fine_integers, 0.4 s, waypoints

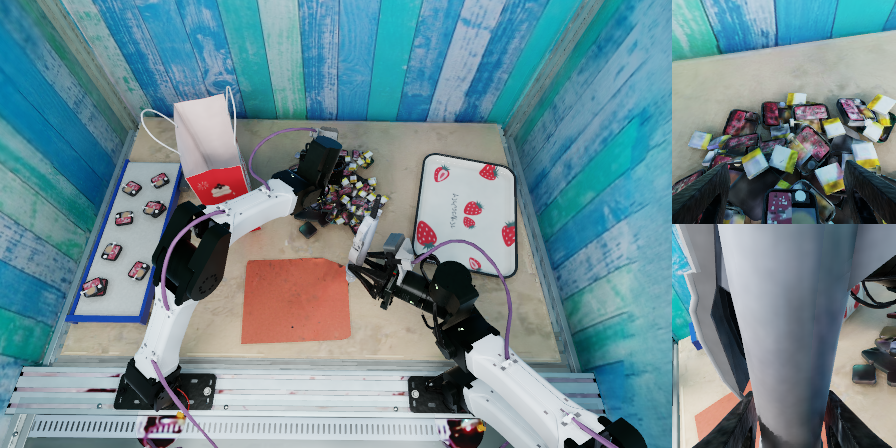R 221 -89 190, 48 87 -11, 84 -49 -23, 32. L 542 -17 105, 83 -13 -54, -16 -99 -1, 61. Camera -45 -38 839, 47 -1 -88, 1 -100 2
22068,-8852,19022,-17202,-7609,-13341,3218,54213,-1741,10463,26884,-2302,14735,6131

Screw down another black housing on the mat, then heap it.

22142,-8753,19483,-17097,-7676,-13395,0,47061,-1540,15155,26664,-3880,13295,6152
